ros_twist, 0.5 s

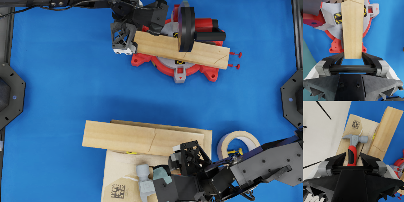R -219 -52 157, -13 42 -90, 96 27 -1, 52. L 171 51 58, -5 -27 -96, -98 19 0, 60. Camera -178 7 784, 23 0 -97, 2 -100 1

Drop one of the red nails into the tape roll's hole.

right_twist: {linear: {x: 0.095, y: -0.066, z: 0.041}, angular: {x: -0.01, y: 0.09, z: -0.10}}
right_gripper: {position: 0.052}
left_twist: {linear: {x: 0.000, y: 0.000, z: 0.000}, angular: {x: 0.00, y: 0.00, z: 0.00}}
left_gripper: {position: 0.045}
